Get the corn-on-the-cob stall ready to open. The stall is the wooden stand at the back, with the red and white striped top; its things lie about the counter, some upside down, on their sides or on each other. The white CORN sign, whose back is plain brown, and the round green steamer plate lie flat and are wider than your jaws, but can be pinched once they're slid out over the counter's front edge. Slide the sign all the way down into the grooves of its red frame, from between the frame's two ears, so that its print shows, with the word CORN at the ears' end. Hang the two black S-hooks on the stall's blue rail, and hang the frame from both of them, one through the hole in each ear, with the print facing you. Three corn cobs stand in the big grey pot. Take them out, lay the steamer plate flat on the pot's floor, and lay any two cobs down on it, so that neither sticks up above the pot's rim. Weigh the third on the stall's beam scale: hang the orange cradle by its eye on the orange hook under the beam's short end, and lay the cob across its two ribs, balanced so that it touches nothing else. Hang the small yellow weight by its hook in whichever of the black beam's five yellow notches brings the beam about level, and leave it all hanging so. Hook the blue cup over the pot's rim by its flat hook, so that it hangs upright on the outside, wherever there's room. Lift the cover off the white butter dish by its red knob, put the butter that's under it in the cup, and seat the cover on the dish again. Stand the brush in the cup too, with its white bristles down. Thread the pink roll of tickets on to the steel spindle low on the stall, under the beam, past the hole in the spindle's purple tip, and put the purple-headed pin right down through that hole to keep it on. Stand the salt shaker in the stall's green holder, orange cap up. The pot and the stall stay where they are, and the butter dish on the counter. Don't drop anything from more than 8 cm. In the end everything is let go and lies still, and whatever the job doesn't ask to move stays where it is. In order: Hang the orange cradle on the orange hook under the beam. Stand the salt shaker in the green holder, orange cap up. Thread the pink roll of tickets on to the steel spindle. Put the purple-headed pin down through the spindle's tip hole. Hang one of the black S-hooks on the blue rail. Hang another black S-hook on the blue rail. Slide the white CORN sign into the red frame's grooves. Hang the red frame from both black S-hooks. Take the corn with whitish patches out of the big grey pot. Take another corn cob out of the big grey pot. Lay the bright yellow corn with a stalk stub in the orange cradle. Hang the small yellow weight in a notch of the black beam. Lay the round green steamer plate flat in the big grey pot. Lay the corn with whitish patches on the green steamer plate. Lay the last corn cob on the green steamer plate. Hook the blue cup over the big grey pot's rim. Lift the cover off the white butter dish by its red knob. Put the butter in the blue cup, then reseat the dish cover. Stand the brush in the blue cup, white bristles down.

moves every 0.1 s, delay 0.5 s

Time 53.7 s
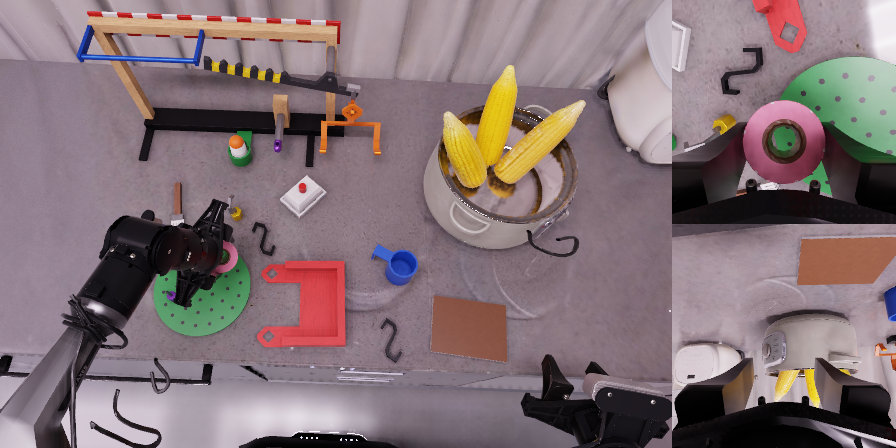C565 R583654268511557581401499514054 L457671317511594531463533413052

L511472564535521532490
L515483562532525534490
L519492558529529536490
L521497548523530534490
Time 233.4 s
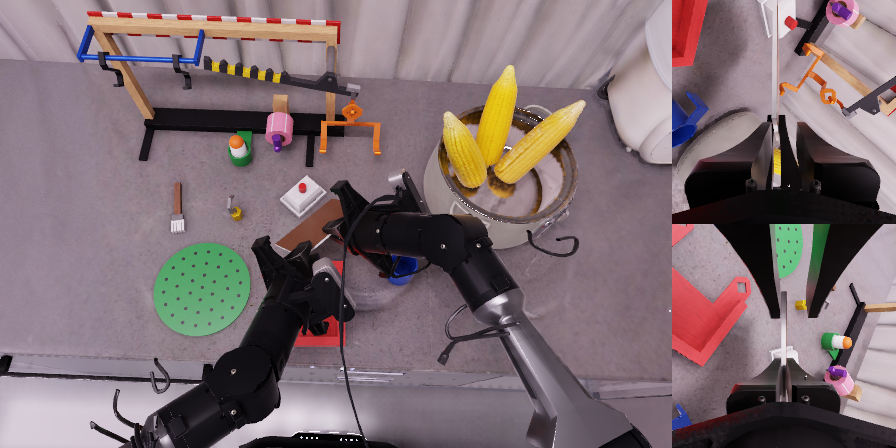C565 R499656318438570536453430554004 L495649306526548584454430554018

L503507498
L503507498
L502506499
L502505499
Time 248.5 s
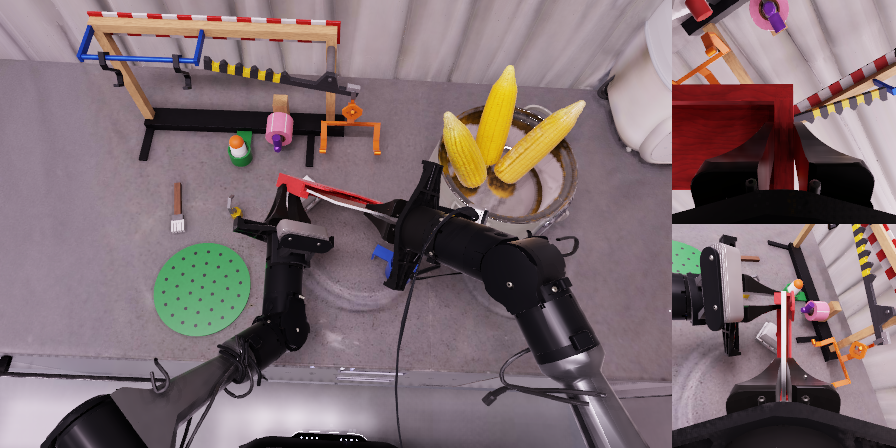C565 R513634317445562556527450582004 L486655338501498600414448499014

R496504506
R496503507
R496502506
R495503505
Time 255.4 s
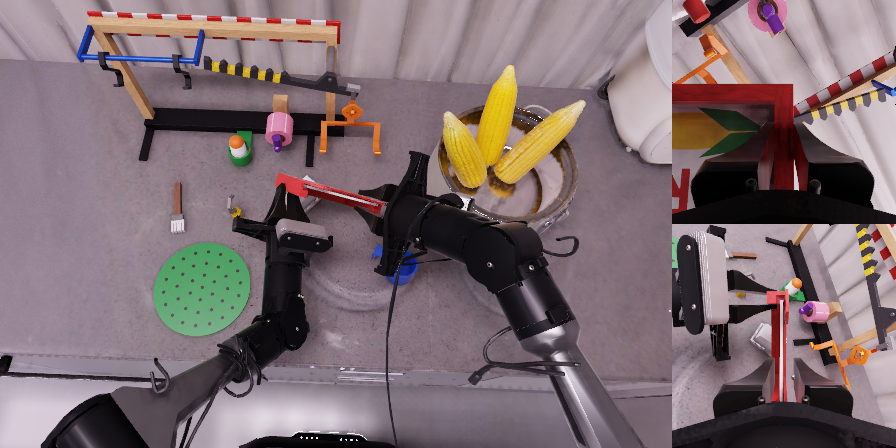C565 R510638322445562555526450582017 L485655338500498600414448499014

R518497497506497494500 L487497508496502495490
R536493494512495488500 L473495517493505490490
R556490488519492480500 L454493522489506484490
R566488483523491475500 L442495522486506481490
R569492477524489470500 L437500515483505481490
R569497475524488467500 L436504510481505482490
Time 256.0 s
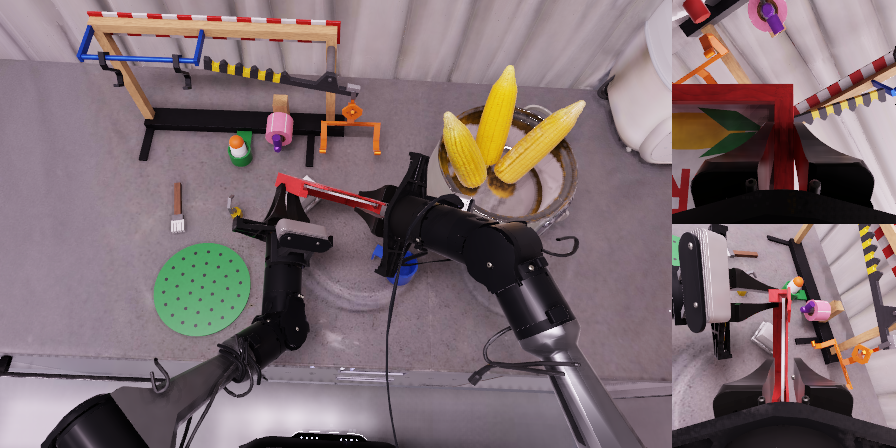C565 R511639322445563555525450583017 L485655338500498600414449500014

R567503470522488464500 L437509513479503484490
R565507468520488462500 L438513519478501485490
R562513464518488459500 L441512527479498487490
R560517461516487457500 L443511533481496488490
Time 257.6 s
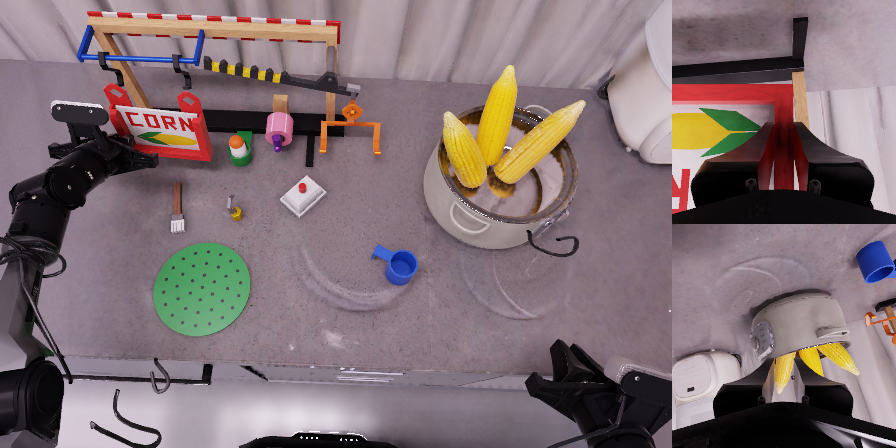C565 R580648271506555583403482518017 L411661365501559580401492507014

R503507508497500503500 L506498501501499493490
R503506508497501503500 L506498501501499493490
R502505508497500503500 L505498501501499494490
R502503506 L503498501500499495490
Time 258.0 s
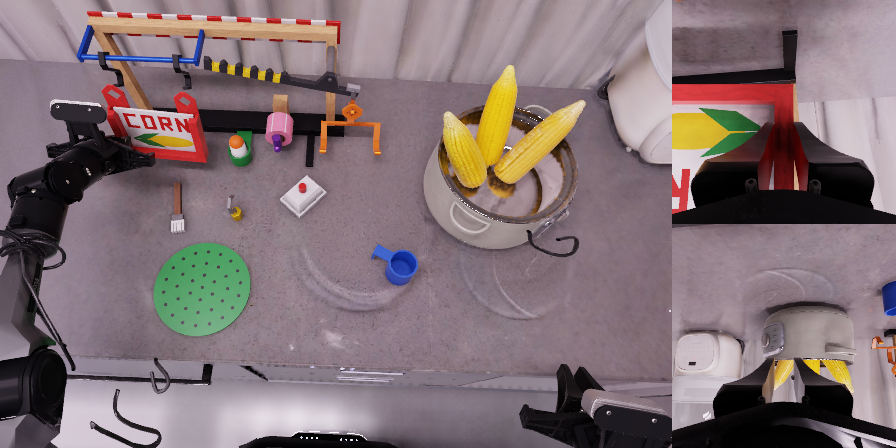C565 R582651266513553584401502514017 L410664366500562579401492507014

R502501503 L502499500
R501498502
R500498501
R500498501
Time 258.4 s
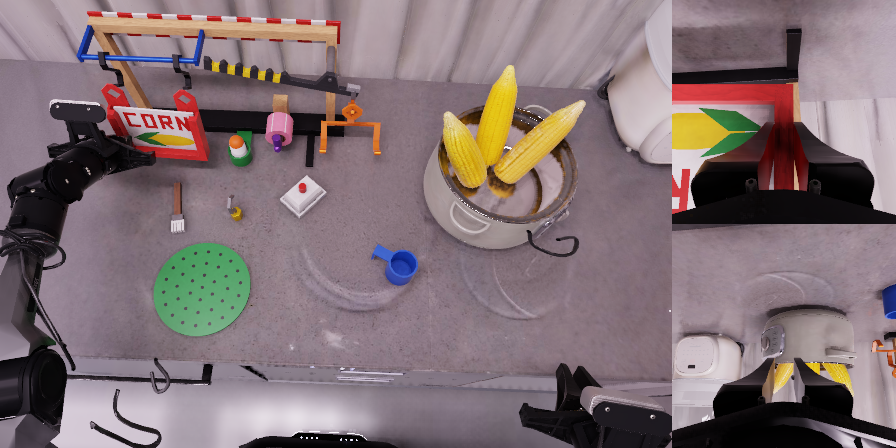C565 R582652266512555583401501514017 L410664366502562579400495506014

R500498500
hold
hold
hold
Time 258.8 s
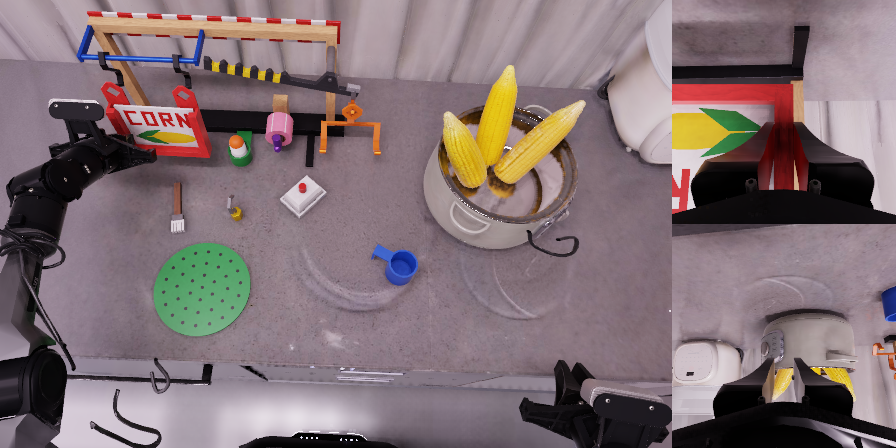C565 R583653267511556582401500514017 L411663367503561579400498505014

hold
hold
L500501503
L500502506
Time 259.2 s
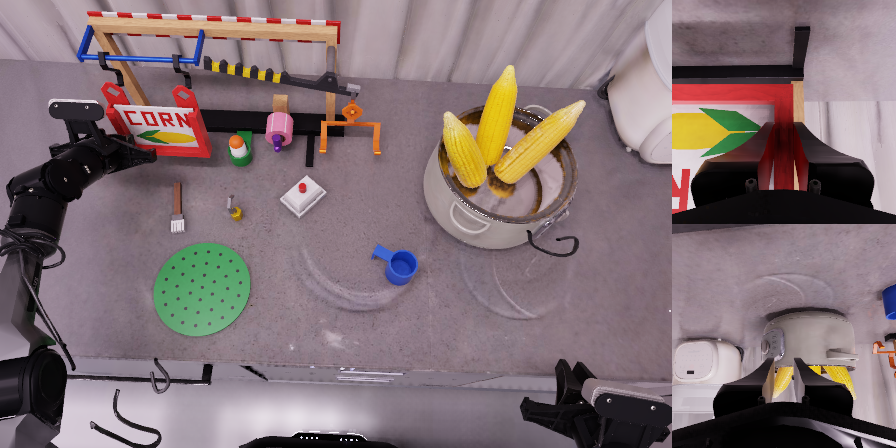C565 R583652267511556582401500514017 L411663367503561579400498505014

L499501508
L499500505
L499499502
L500498501
L500498501
L500498501
hold
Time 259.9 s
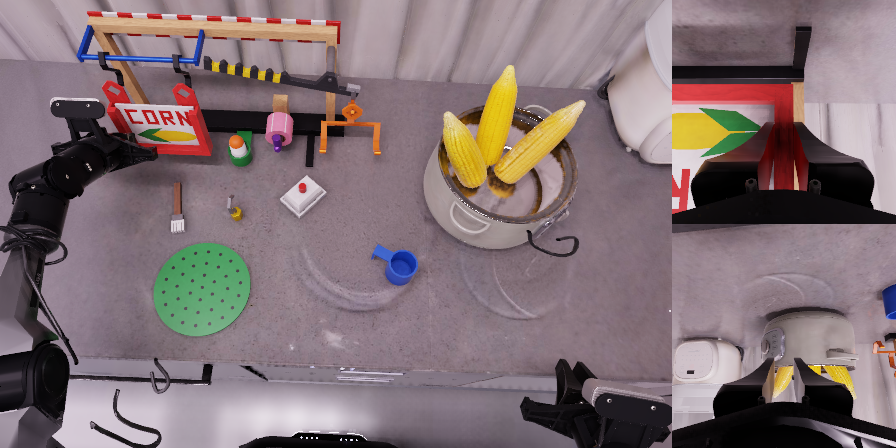C565 R583652267511556582401500514017 L411664368503562578400500505014

L500499503
L501499506
L501500506
L501500506
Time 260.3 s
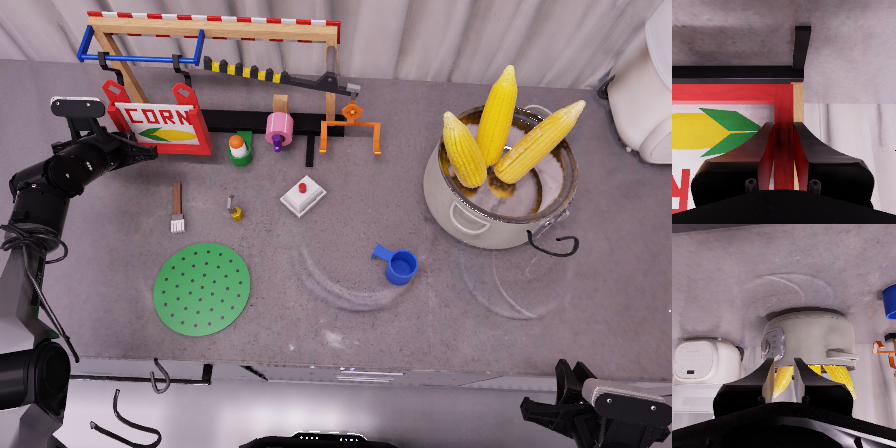C565 R583652267511556582401500514017 L411664369503562578400499505014

L502500506
L502499505
L503499504
L503499502
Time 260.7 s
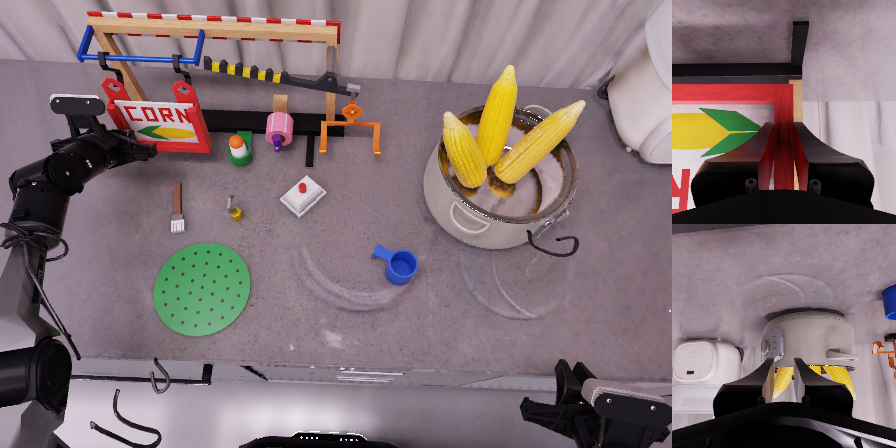C565 R583653267511556582401500514017 L410664370503562579400499504014

L504498501
L504500503
L504502506
L504502506
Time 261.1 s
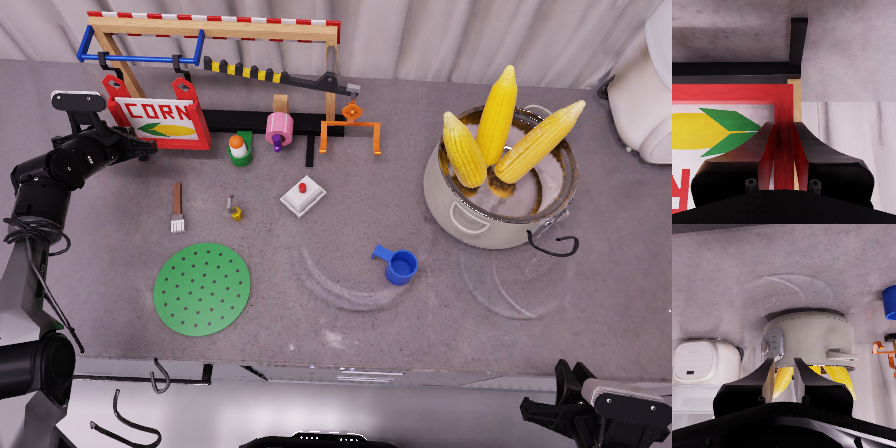C565 R583653267511556582401500514017 L410664372503562578400499504014

L503503506502500500490
L503503506504500500490
L503501506504500500490
L503502506506500500490
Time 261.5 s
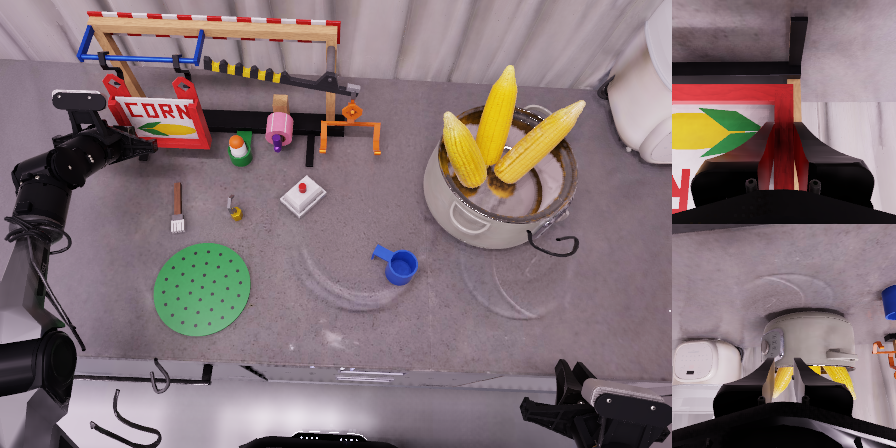C565 R583653267511556582401500514017 L410665372503562578400499504014

L503503506507500500490
L502504507507500500490
L502502507508500500490
L502500505506500500490
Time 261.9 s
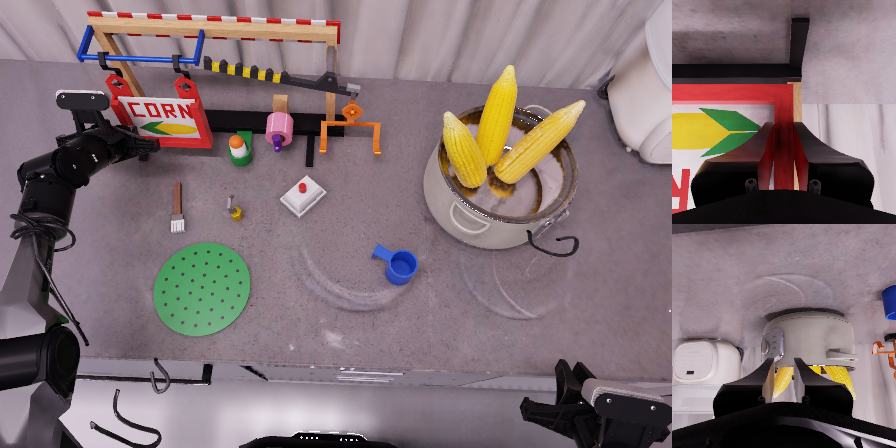C565 R583653267511556582401500514017 L410667374502561579400499504014

L501500502504500501490
hold
hold
hold
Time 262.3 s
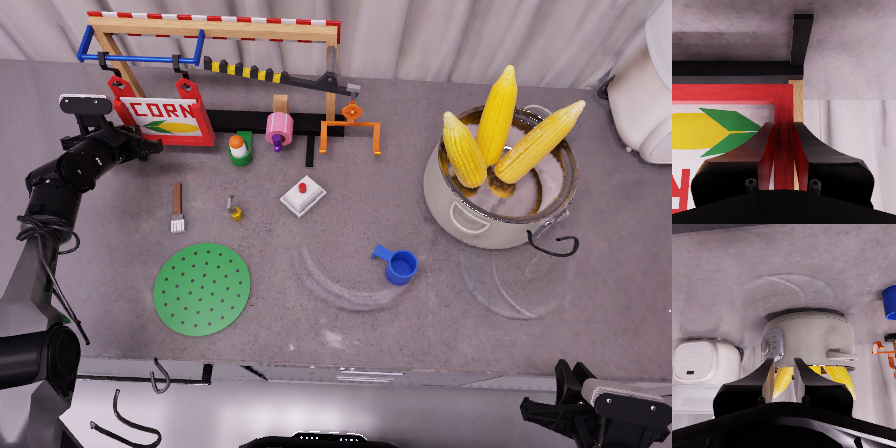C565 R583653267511556582401500514017 L411668376503556583400499504014

hold
L502499500
L502499499
L502499499
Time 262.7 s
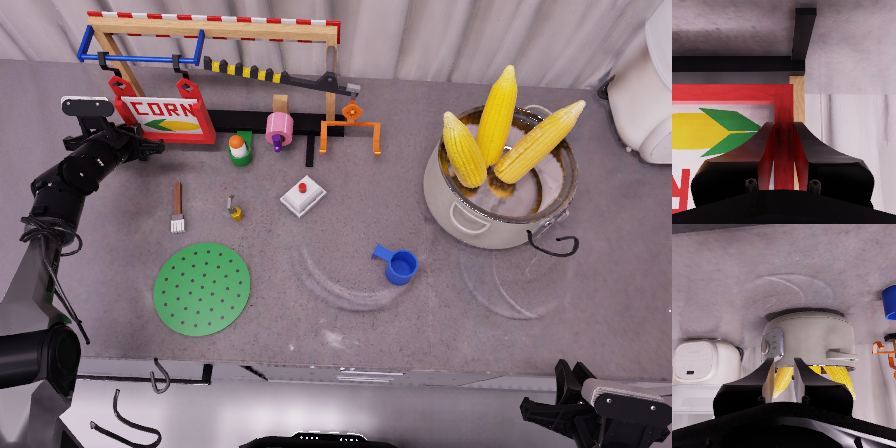C565 R583653267511556582401500514017 L411668377503554584400499504014

hold
hold
hold
hold
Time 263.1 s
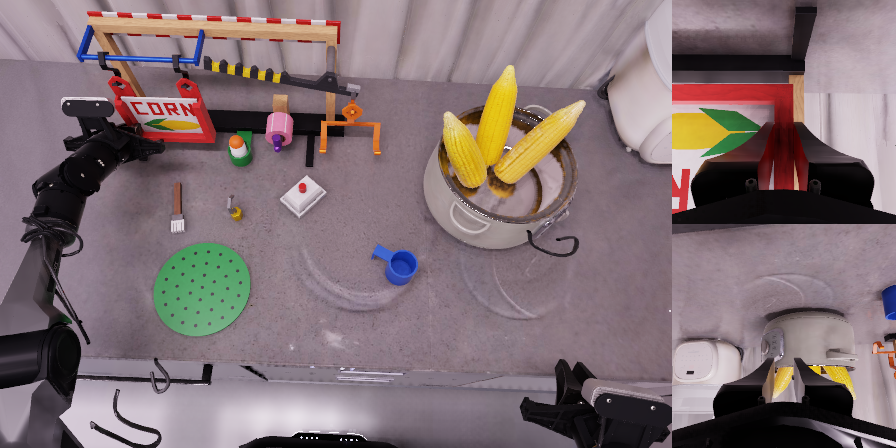C565 R583653267511556582401500514017 L411668377503553585400499503014

R509491511498504501509 L500499500500500500516
R519482521495508503509 L500499500500500500516
R529474536494513505514 L500499500500500500512
R535471546495515504510
R534471553497516503515 L500502491
R532471556499516501510 L500503482498500500500
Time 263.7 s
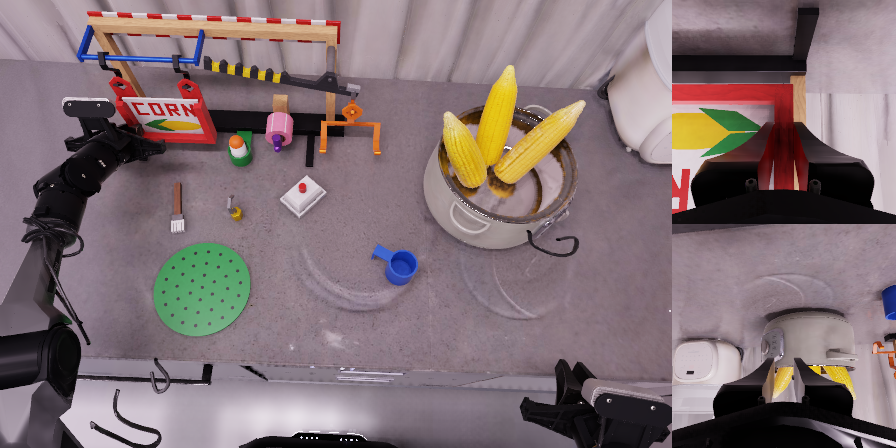C565 R583652267511556582401499514019 L411668377503553585400499504015

R528473560501516499514 L500502471
R526474562503515498510 L500501466498500499500
R521476563505515497514 L502495464498500499500
R517475564508514496510 L504490464498501498500
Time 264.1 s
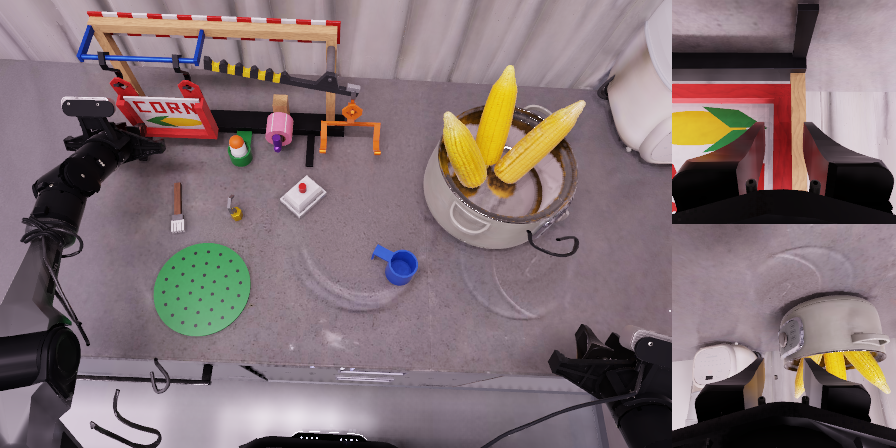C565 R591644279517563576404494527037 L411668376503553585400499504028

R512476564510513495515 L509481458498501498500
R508476564512513495510 L514477451497502498500
R503477564513512494505 L518479444495502497500
R499476563515511494500 L519484441494502497500
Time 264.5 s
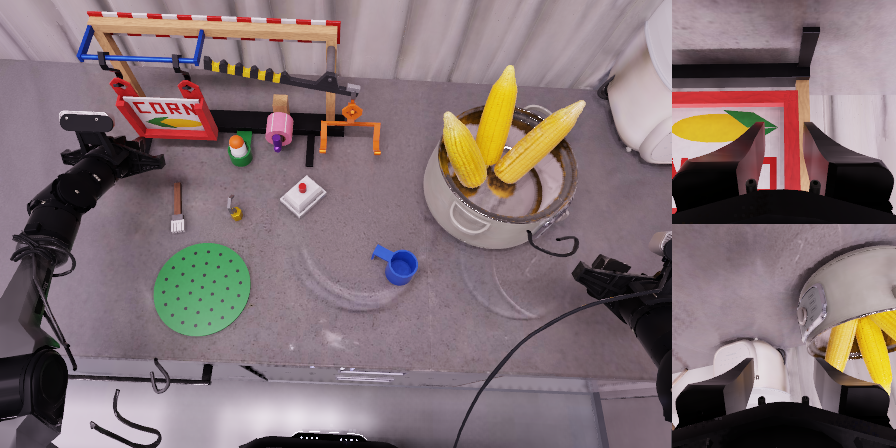C565 R600639300527567569410492543055 L413666367504554584400498506028

R494477559516510494500 L519492438493501497500
R491476554517509494500 L519499437492501498500
R489473544517507493500 L516506436491500498500
R489470536517506493500 L514512436490499498500
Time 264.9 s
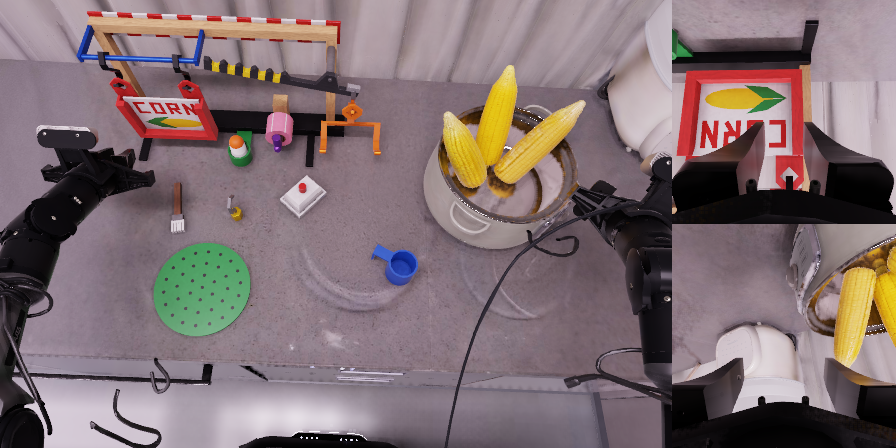C565 R603638324538564567418489556072 L415655352504552585400498506028

R492466524516505493500 L511519436490498498500
R494462516515504493500 L509524437490497498500
R499458504512502492500 L505530438490496499500
R503454496511501492500 L502534439489495499500
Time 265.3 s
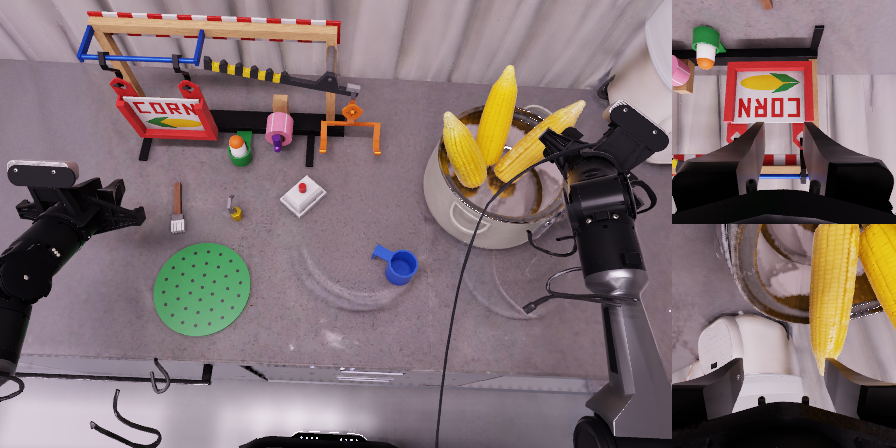C565 R600643347545558568425484564072 L420644330505552585400499507028

R507452490509501492500 L500534444491495500500
R507451489509501492500 L499531448493495500500
R507452488508501492500 L497529458494495500500
R507453488508501492500 L496529466494495499500
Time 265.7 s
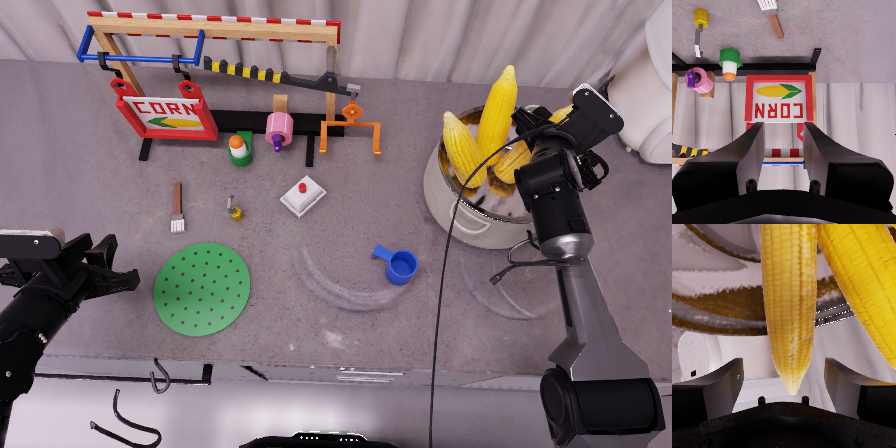C565 R595649360549552570428478566072 L423641303503553585400499504028

R507456489508501493500 L495529479492496499500
R507465490506501494500 L495528488491496499500
R505479493503501496500 L495524498491497499500
R503493497 L495523505490498499500
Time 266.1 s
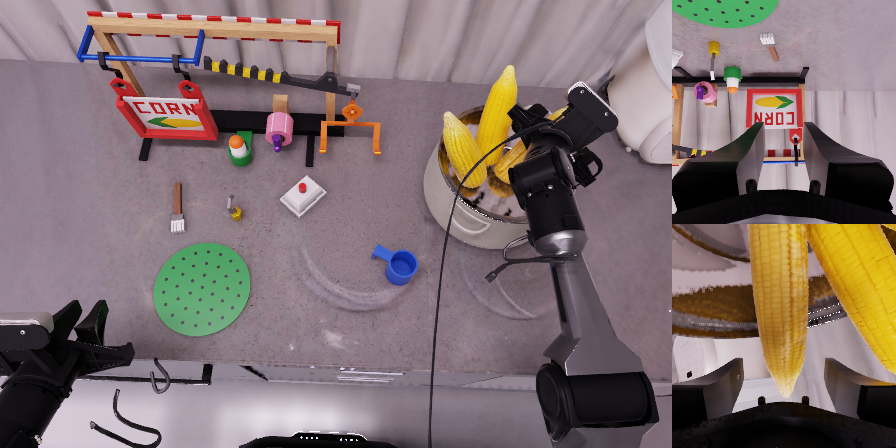C565 R595648361549551571428478566072 L423644282498551586400498499028

L496522508490499500500
L497521510489500499500
L497521510489499499500
L497521510490499499500
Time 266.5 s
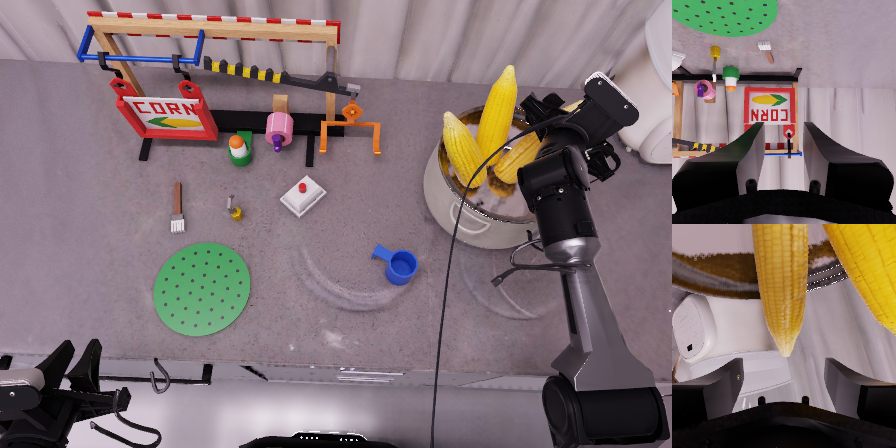C565 R597637358552543574427477565072 L422645273495548588400499495028

L497519510491499499500
L498515508492500499500
L499511506494500499500
L500506504497500500500
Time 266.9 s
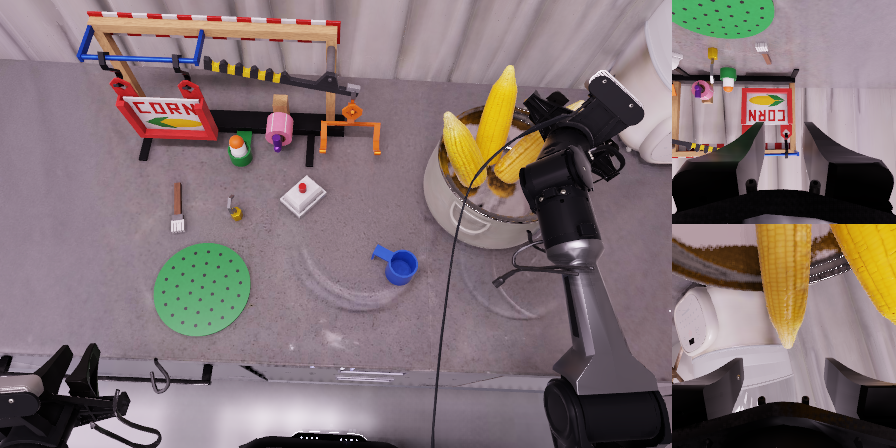C565 R597636358553543574427478565072 L422646273494548588400498495028

L500502502
hold
hold
hold
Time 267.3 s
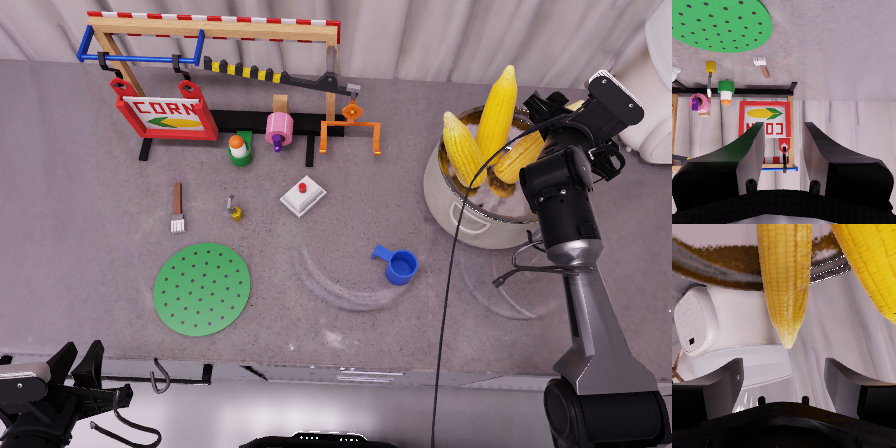C565 R597636358553543573427478565072 L422650275494554584400498494028

hold
hold
R499514506499499500500
R499528512497499501500
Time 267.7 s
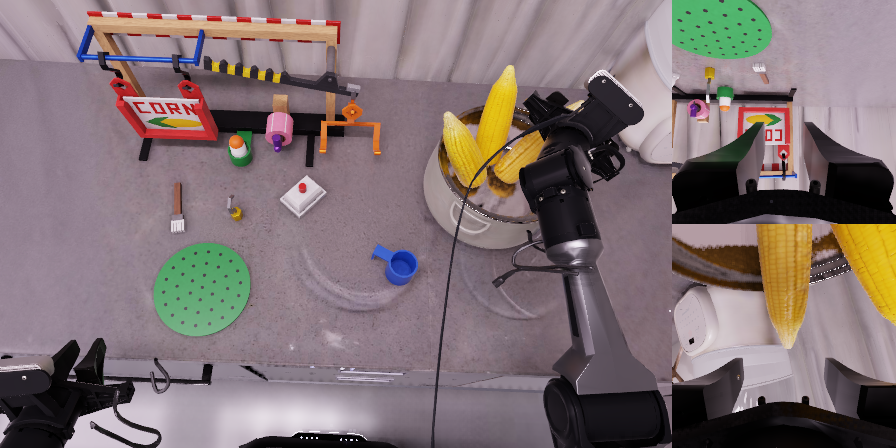C565 R597636358553543573427478565072 L421651275494555583400498494028

R499529512497499501500
R498531513497498501500
R499527512
R499524511499498501500
R501521509
R503517507499500502500
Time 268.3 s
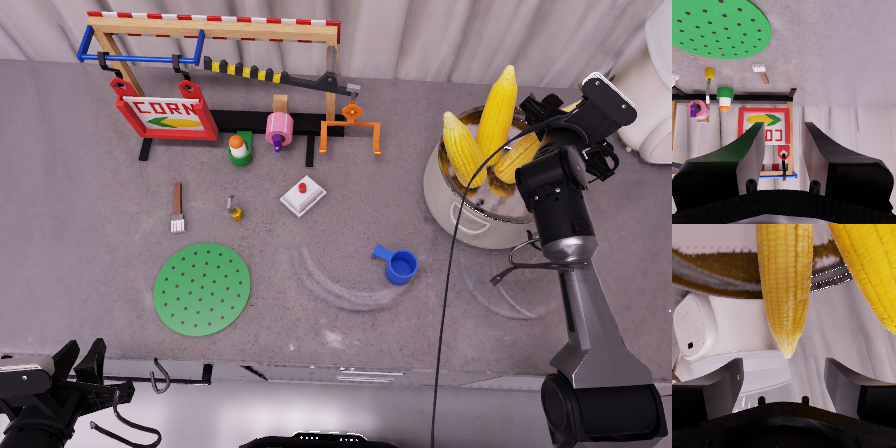C565 R597641360553544573427480565072 L421651275494555583400498494028

R504513506
R505509505
R505505504
R505503504
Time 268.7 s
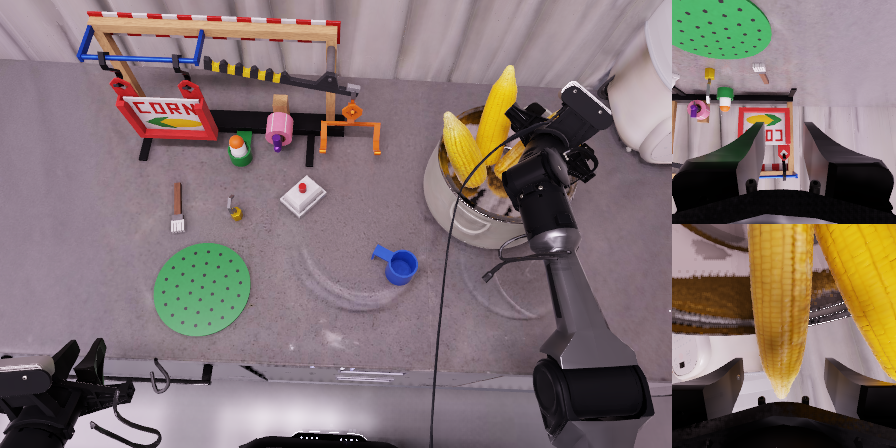C565 R596650364551547572426482564072 L421651275494555583400498494028

R505500503
R505501502
R506501502
R506499502
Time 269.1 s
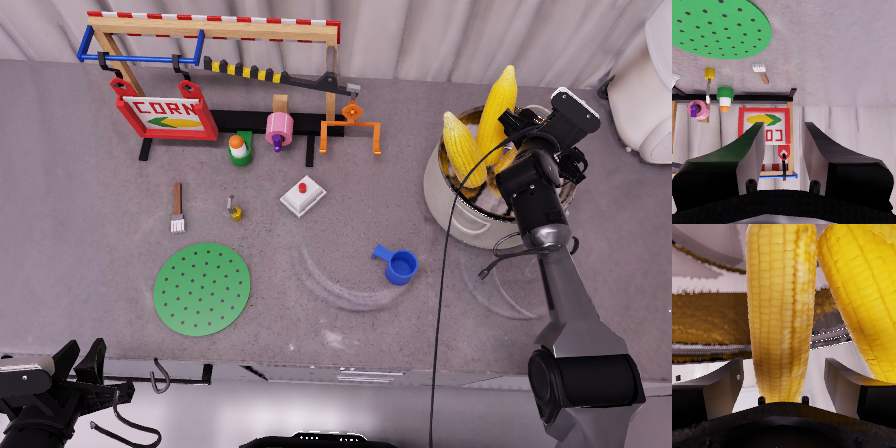C565 R596656365550549571425483564072 L421651275494555583400498494028

R505499500
R505497499
R505497499
R504497499
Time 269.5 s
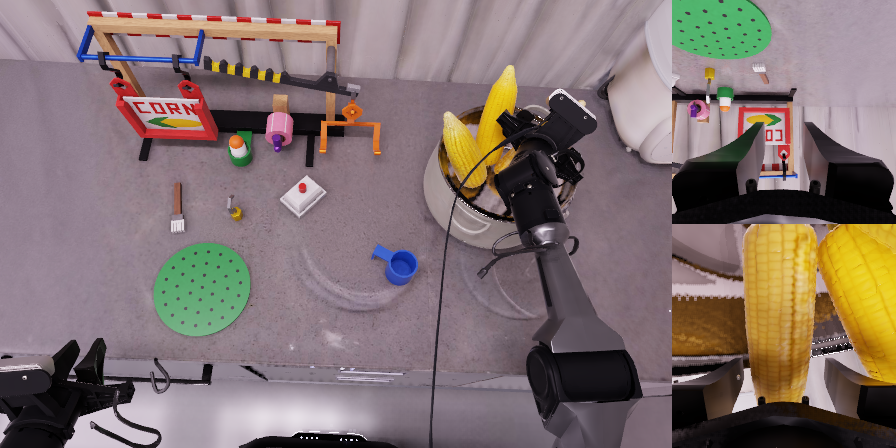C565 R596658367550549572425483564072 L421651275494555583400498494028

R504497499
R504498499
R503498499
R503499499500500501460
R503499499500500500460
R501499499500500500460
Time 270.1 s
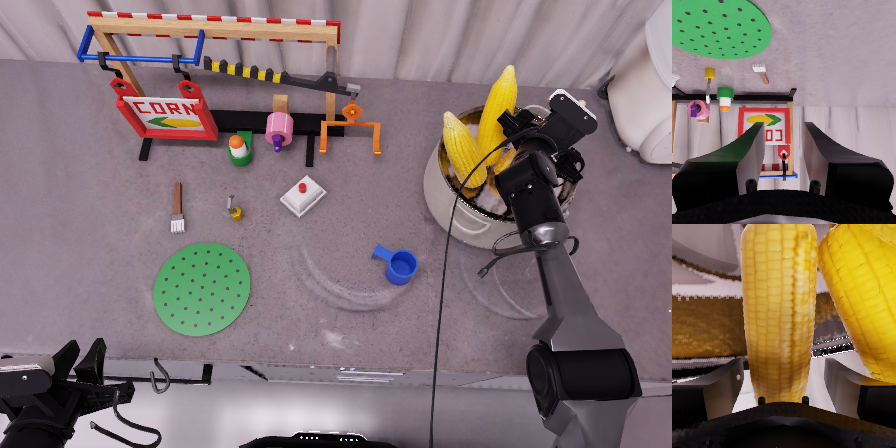C565 R596658367550548572425482564072 L421651275494555583400498494028

R498499499500499500460
R498499499500500500460
R498499499500500500460
hold
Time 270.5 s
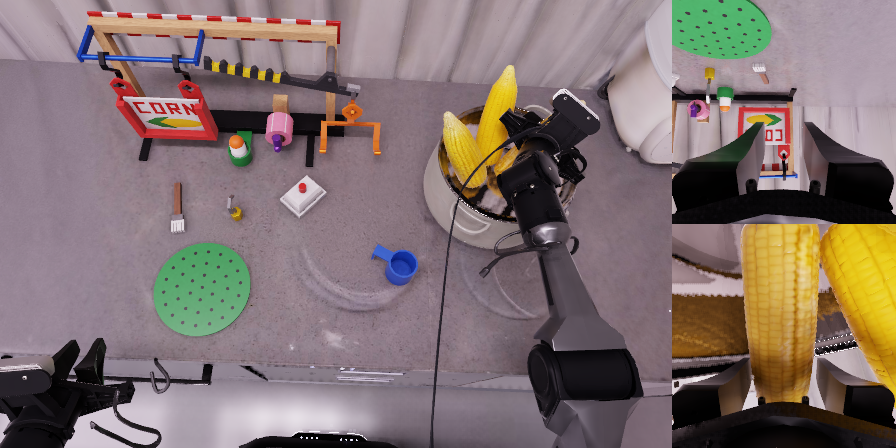C565 R598658367550548572426481565045 L421651275494555583400498494028

hold
hold
hold
R499495500
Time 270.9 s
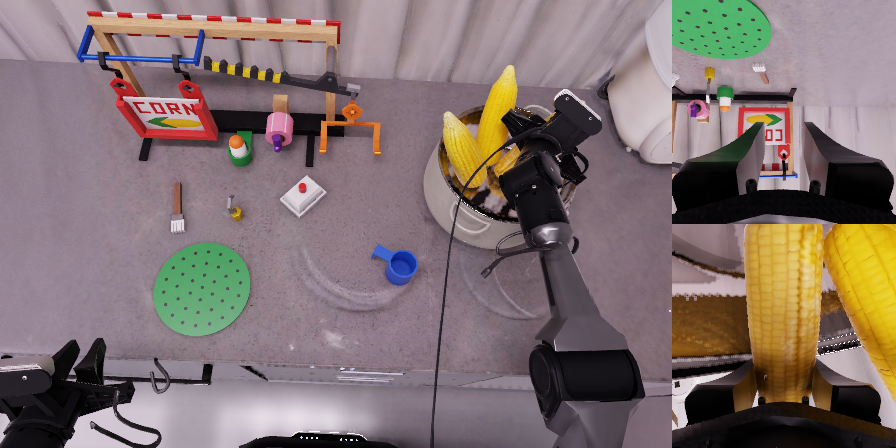C565 R598658367550548572426481564044 L421651275494555583400498494028

R498490501501499500490
R498484501502499500490
R498479503503498499490
R497471503505498499490
R496464504506497499490
R497462502506498500490
R498461500505498500490
R499460491504498502490
R501458483502498503490
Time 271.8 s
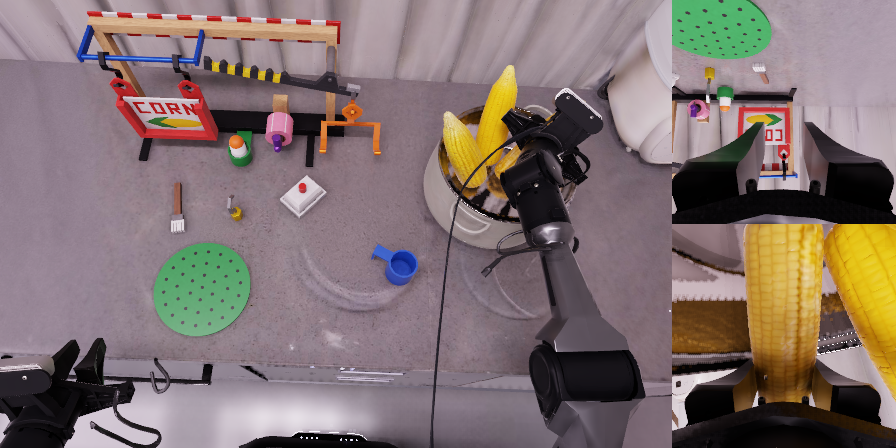C565 R598657367550549571426482565044 L421651275494555583400498494028

R502456472501498505490
R504454463500499506490
R502455456499497507490
R499459452498496508490
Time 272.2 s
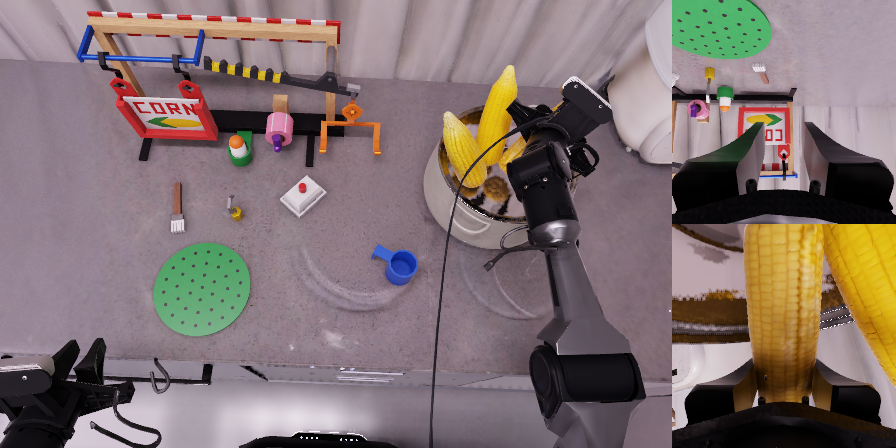C565 R597651367549548572425481564044 L421651275494555583400498494028

R493469447496493509490
R489477444495491511490
R486501447491491514490
R484522451487491516490
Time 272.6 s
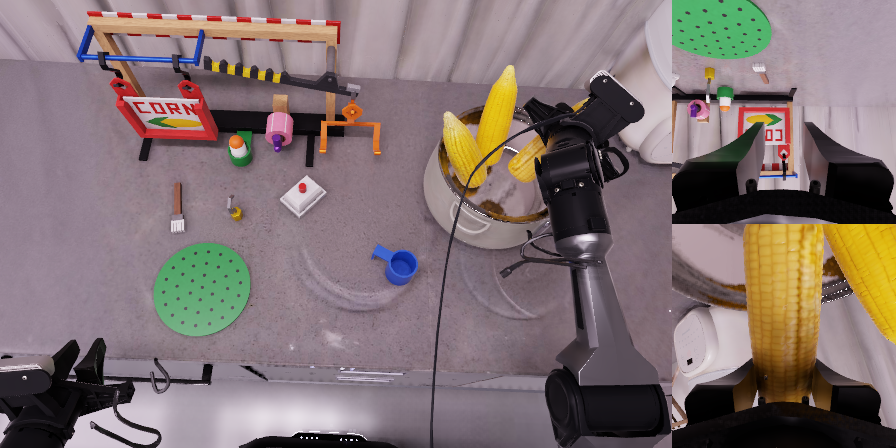C565 R597639356546554571426478564044 L421651275494555583400498494028

R483543460484493518490
R482556466483495519490
R482561471483496520490
R482563473483497520490
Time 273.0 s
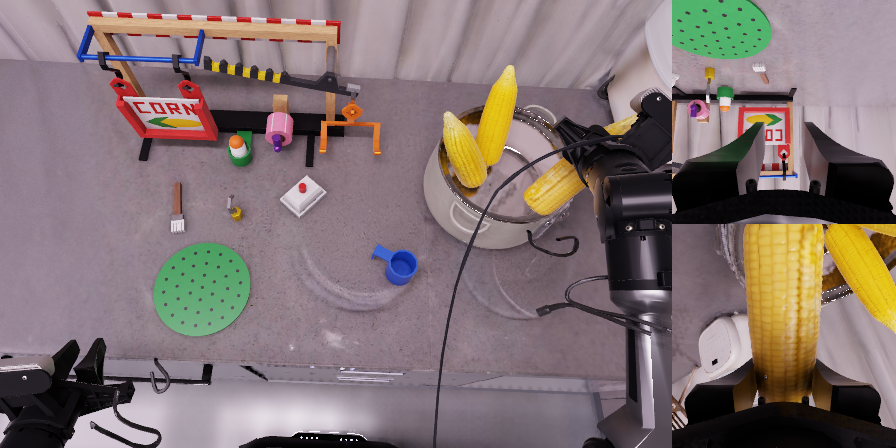C565 R595629335536564568426475562044 L421651275494555583400498494028

R483564477483497520490
R484566480482498519490
R486566486483498518490
R488566489483498518490
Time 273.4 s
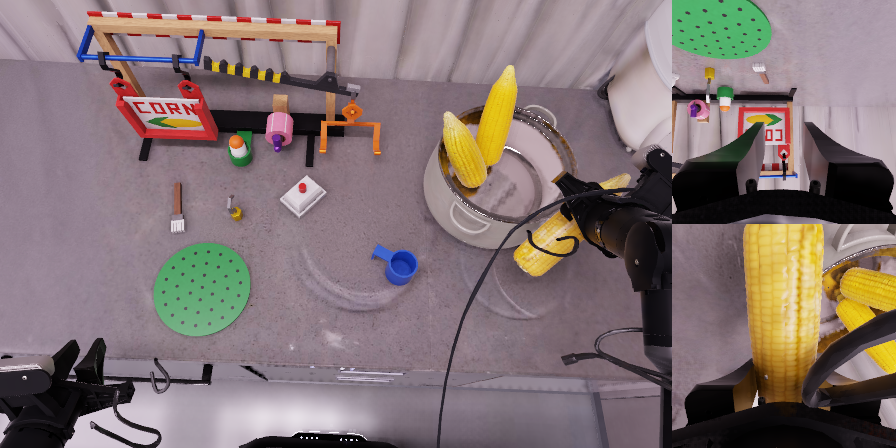C565 R590641316520581556427474564044 L421651275494555583400498494028

R490562492486498517490
R492556494488499515490
R492544497492500513490
R492534499493501512490
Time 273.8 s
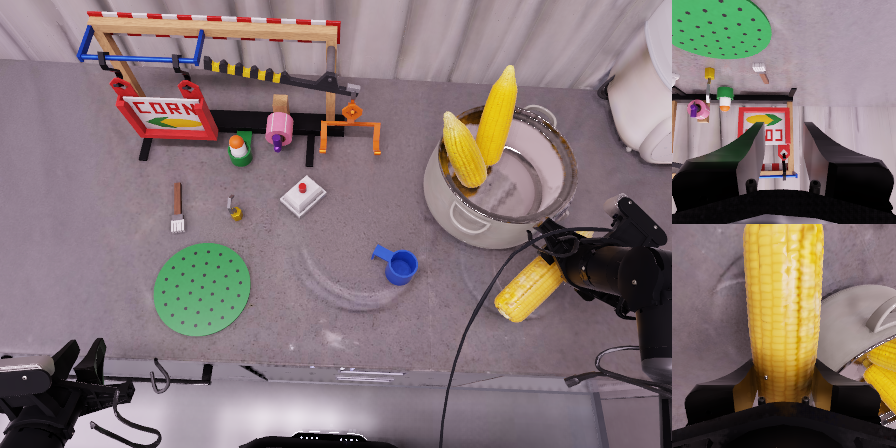C565 R587659305504592539430475567044 L421651275494555583400498494028

R491524502495502510490
R490517504497502509490
R490514504497502508490
R490513504497503508490
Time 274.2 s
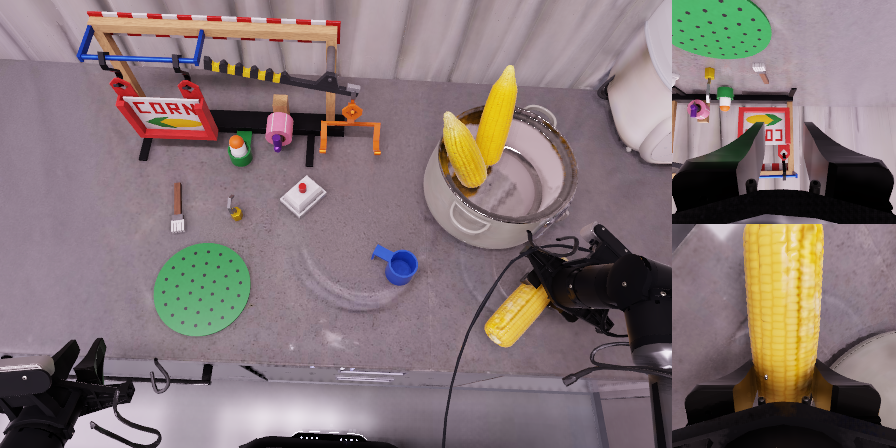C565 R586675299493597525431477568044 L421651275494555583400498494028

R490512504497503508490
R490512504497503508490
R491510503498502507490
R493506502499502505490
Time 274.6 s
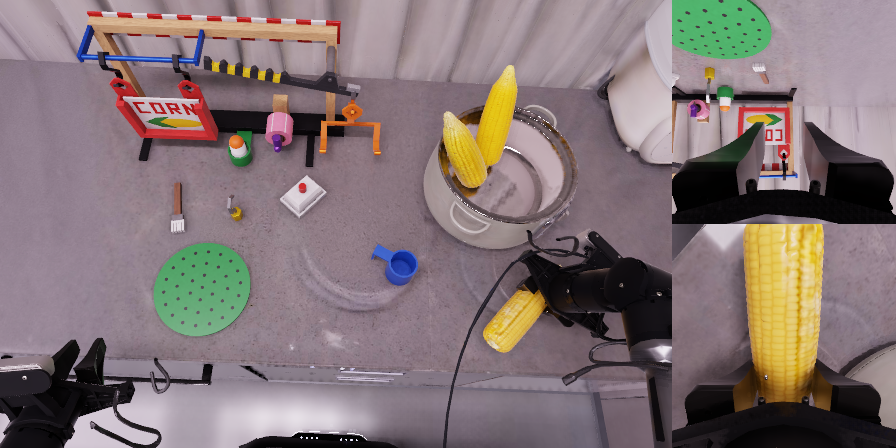C565 R587679298490597523431477568044 L421651275494555583400498494028

R496502501499501503490
R498501500
hold
hold
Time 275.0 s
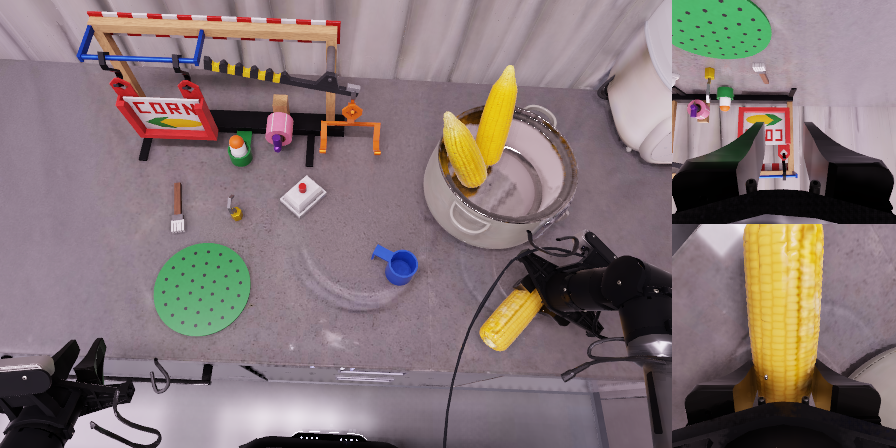C565 R585681298487597522432476570044 L421651275494555583400498494028

hold
hold
hold
R499505500
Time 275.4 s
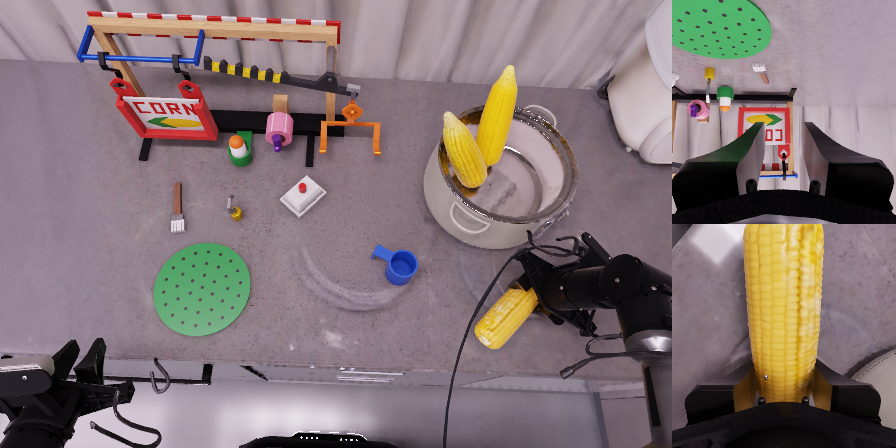C565 R584682299484597521434474571044 L421651275494555583400498494028

R499510500
R500512500
R500511500
R500510500501501500490
R500509501
R500510501
R501511501
R501511500
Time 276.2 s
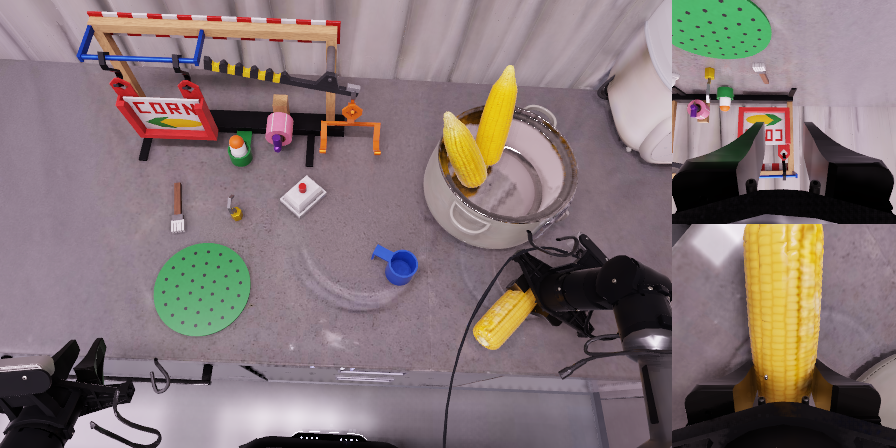C565 R584685299484597520434474571044 L421651275494555583400498494028

R501508500
R500505500
R500503500
R500503500
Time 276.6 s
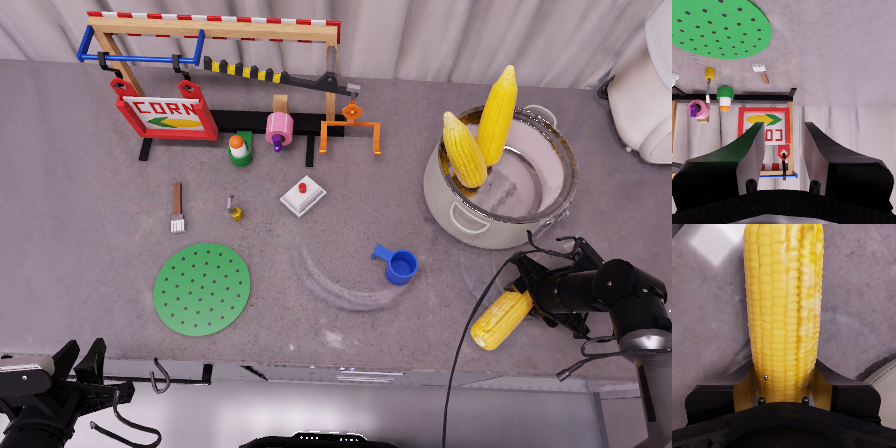C565 R584687299484596521435473571044 L421651275494555583400498494028

R500502500
R500502500
R500502500
hold
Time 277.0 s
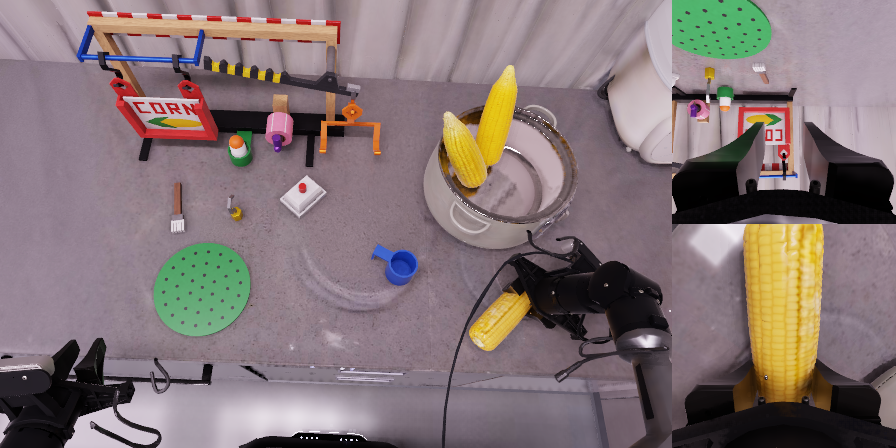C565 R584689299484596521435473571044 L421651275494555583400498494028

hold
hold
hold
R500500500500500500522
